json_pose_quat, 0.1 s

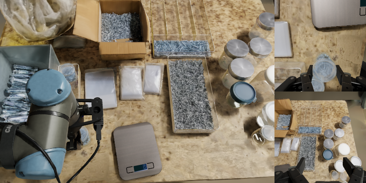R 375 -356 436, 49 1 -87, 0 -100 -1, 88. L 289 158 80, -1 0 -100, -100 -7 1, 56. Camera 82 4 747, 46 -5 -88, -6 -100 2
{"right": {"position": [0.375, -0.356, 0.436], "rotation": [0.005, -0.967, 0.003, -0.253], "gripper": 0.088}, "left": {"position": [0.289, 0.158, 0.080], "rotation": [0.001, 0.731, -0.683, -0.003], "gripper": 0.056}}

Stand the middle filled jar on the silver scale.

{"left": {"position": [0.287, 0.148, 0.103], "rotation": [0.000, 0.731, -0.683, -0.002], "gripper": 0.016}}
